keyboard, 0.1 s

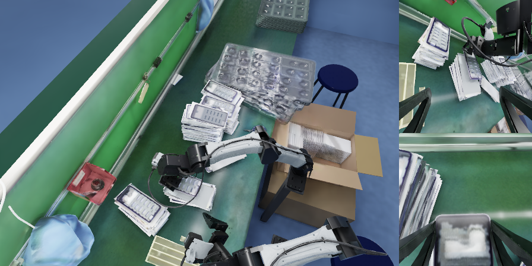R -132 941 434, -53 82 21, 36 0 93, 75. L -2 850 206, -52 38 76, 46 -62 63, 97. Camera 1075, 0 83 56, 100 0 0

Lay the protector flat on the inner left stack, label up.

R> r9 w5 k4 j2 x5
